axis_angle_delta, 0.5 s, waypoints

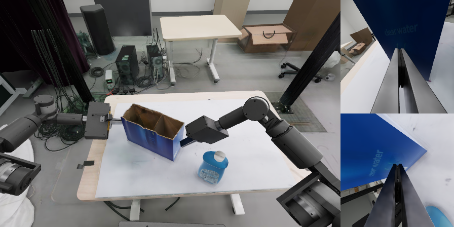R 497 -39 87, -3 71 -70, 25 -67 -69, 0. L 605 218 81, 19 -94 -28, -95 -10 -30, 0. Base. Head 2 48. Camera 149 3 655, 67 2 -74, 3 -100 0

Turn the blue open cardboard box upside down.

right position: 0.1 0.1 0.0; rotation: -0.91 0.23 0.34 0.3
left position: 0.0 -0.1 0.0; rotation: -0.39 0.89 -0.22 0.9
base: 0.0 0.0 0.0
